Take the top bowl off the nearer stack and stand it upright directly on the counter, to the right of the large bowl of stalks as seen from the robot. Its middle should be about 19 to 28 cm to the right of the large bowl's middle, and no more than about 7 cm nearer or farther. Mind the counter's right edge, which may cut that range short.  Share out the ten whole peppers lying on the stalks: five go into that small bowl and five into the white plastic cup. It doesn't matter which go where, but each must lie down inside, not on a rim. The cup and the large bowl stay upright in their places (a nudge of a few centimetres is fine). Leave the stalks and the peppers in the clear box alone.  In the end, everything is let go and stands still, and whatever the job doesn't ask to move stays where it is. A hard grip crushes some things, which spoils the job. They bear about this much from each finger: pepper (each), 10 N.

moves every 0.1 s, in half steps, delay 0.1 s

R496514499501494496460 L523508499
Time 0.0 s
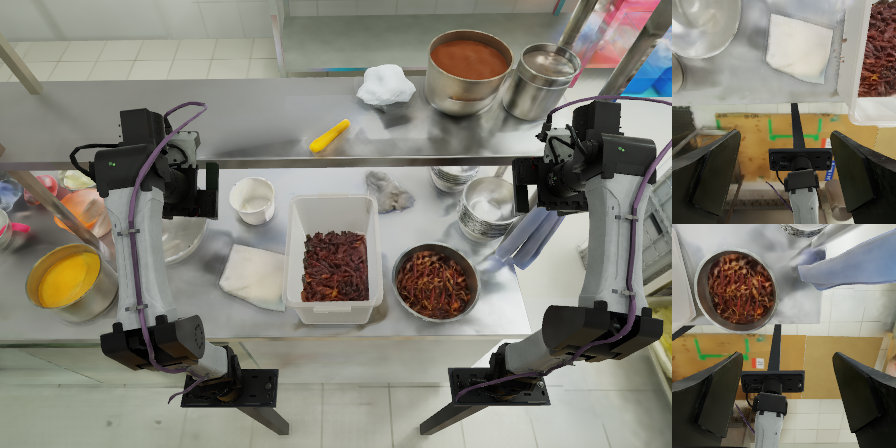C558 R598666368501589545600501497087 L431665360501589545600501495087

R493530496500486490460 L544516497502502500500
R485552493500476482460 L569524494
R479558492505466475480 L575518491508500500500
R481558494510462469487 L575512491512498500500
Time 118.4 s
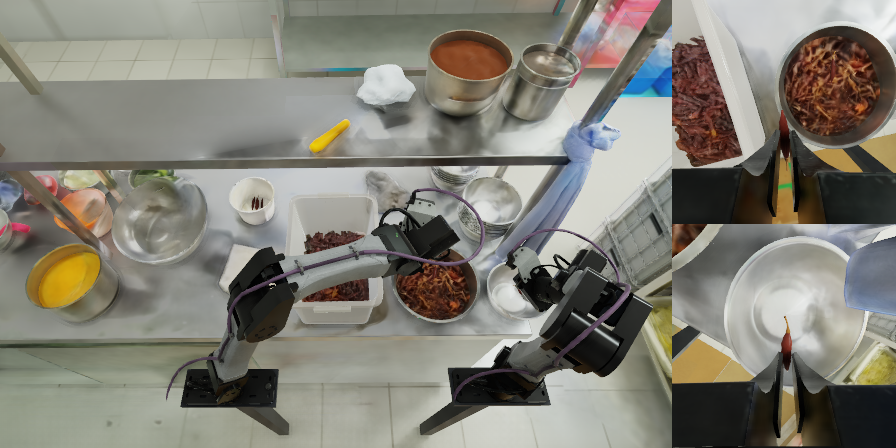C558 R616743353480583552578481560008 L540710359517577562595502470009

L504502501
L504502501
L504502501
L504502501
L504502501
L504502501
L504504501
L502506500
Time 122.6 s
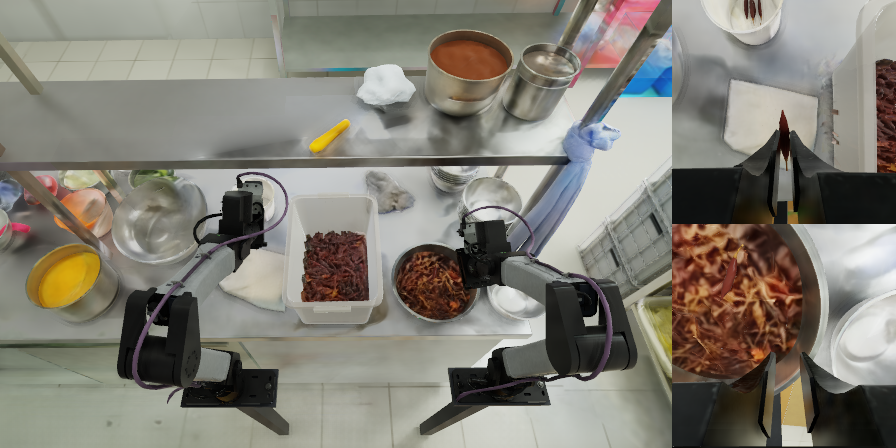C558 R580742366499589545600497508023 L448723384503570571600503492009

R456498556505556503500 L487540573513510495500
R464498546505548503500 L490530580515510495500
R470498537504542503500 L487516591517508495500
R478498528502534500500 L487504601519506496500
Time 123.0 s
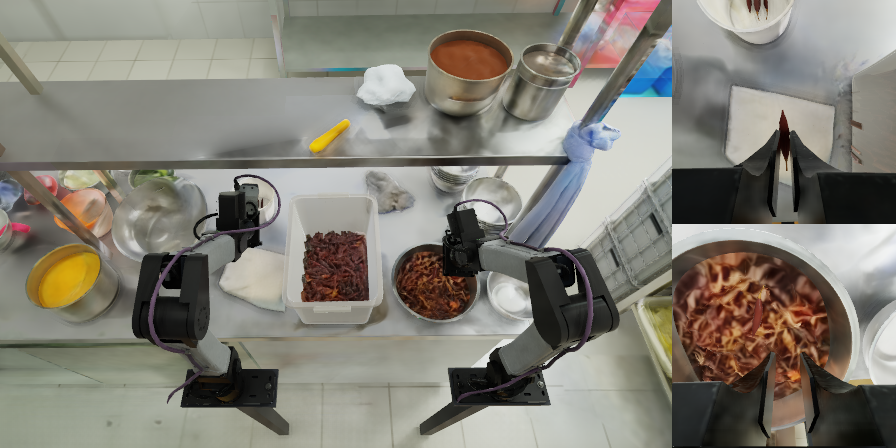C558 R572742373506589545599500487023 L443734391504573568600502492009

R483500521500528500500 L487502603517506495500
R487500514498524498500 L489504600513504495500
R490500510498520498500 L488506598509502496500
R490500508496518497500 L490504598507502497500
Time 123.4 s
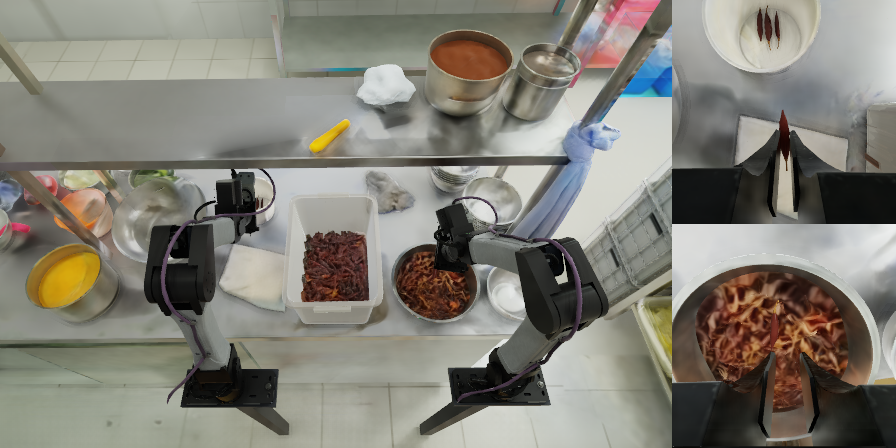C558 R569743376509589545597502477023 L439738406503572570600502494009

R492500509496516497500 L491504594503500496500
R494500507497516495500 L492506580499500496500
R497500504497512495500 L496510548495500497500
R500500502497510495500 L497514534493498496500
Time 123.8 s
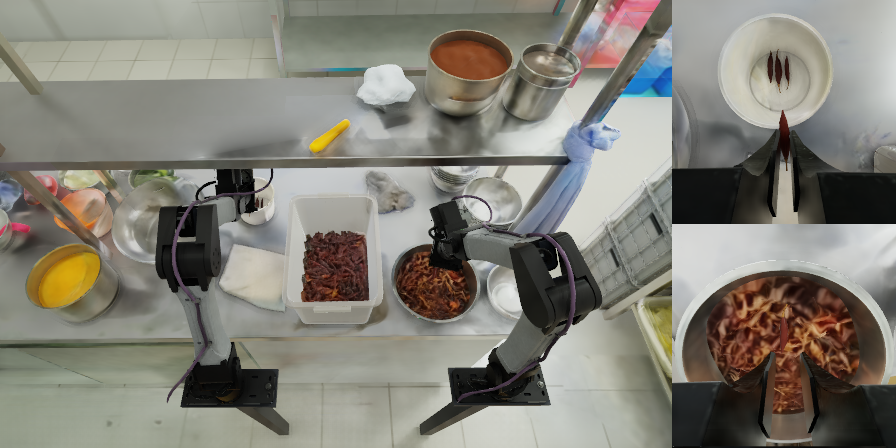C558 R567743377510589544596503471023 L436738422501570571600502496009

R502500500499508496500 L498514528491498496500
R504500501499506494500 L497514532493498496500
R504498501499506494500 L497512526493498496500
R504498501499504494500 L498512518493498496500
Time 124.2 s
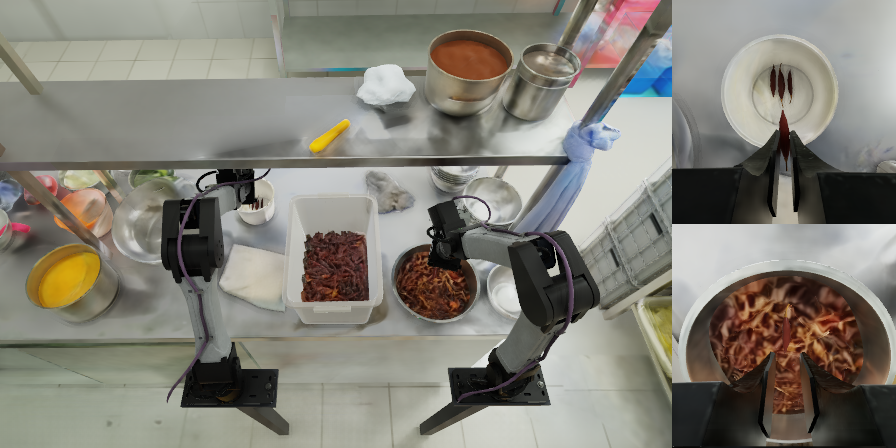C558 R567743377511589543595503470023 L435739427501572570600502496009

R504500501499504494500 L500512512493498496500
R504500503499504496500 L501512513495498497500
R502500500 L502512511495496497500
L500512512495496497500
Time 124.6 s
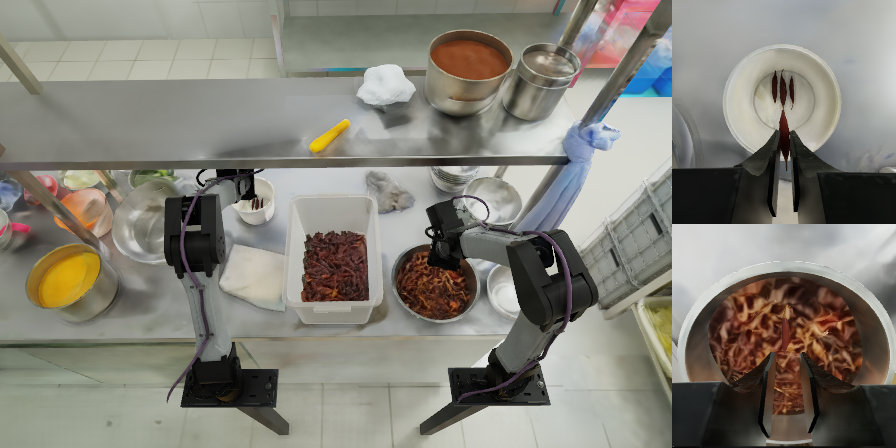C558 R567743378513589543595501468023 L434740430501573568600502496009

L500512512495496497500
L498510508496496497500
L500510500
L501510496
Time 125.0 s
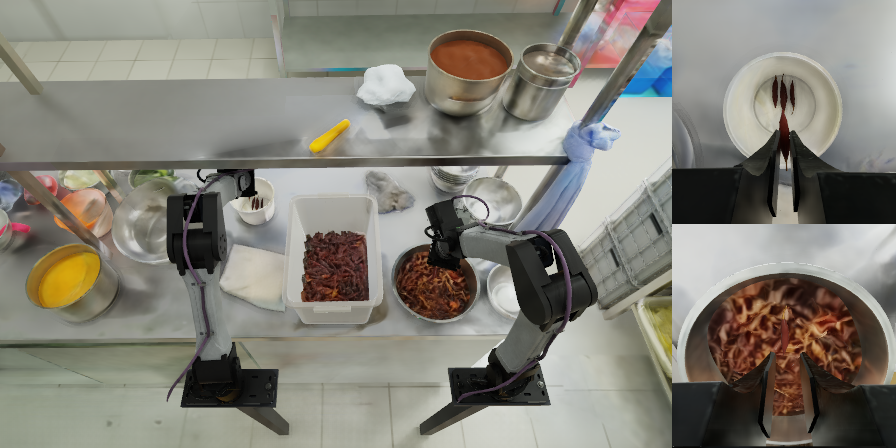C558 R568743378514589543595501467023 L434740432501574567600502496009

L500508498
L500508498
L500508498
L500508498
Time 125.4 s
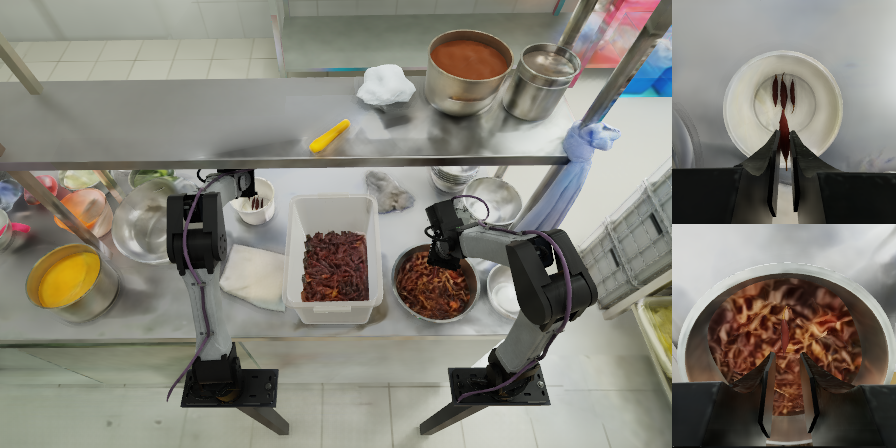C558 R568743378514589543595501467023 L434740432501574567600501497009

L500506498
L500506500
hold
hold
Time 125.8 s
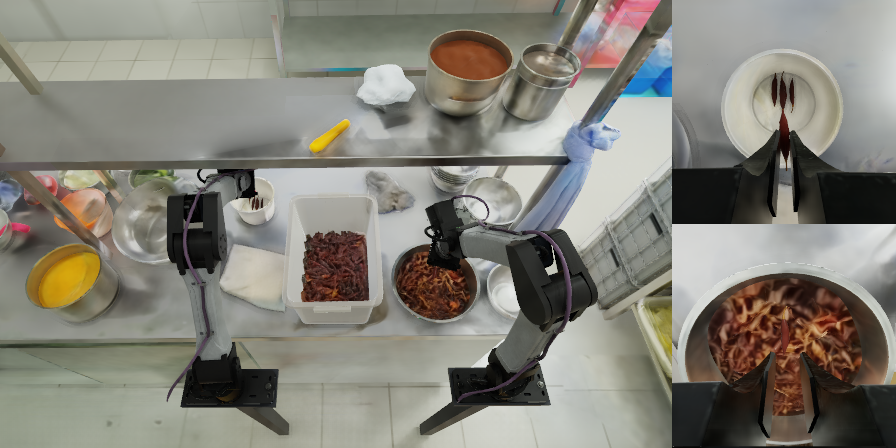C558 R568743378514589543595501467023 L434741432501575566600501498009

hold
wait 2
R496520509 L499506506494500499500
R492540517504500501500 L498516512488500500500
R494550511 L496530522478500499500
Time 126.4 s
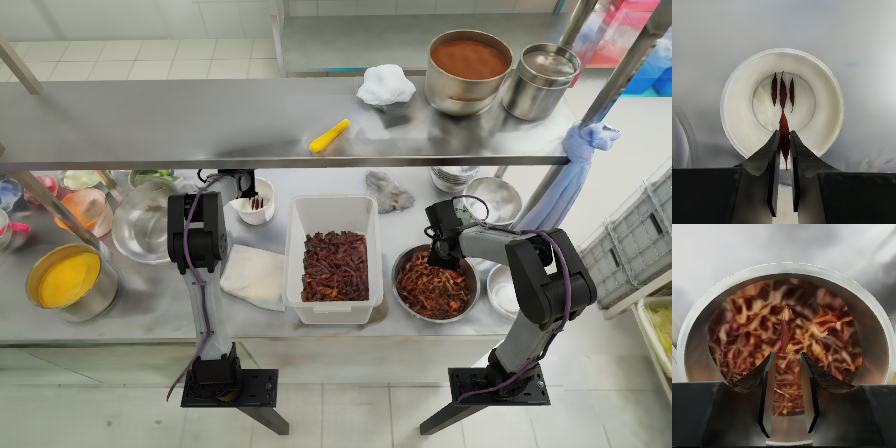C558 R568746378515590541595499468023 L434742433501576565600501498009

R492544509506500501500 L496542520469500500500
R497534505507500504500 L497558514467500499500
R500534502 L498572502465500499500
R502534492502502500500 L500580492472500498500
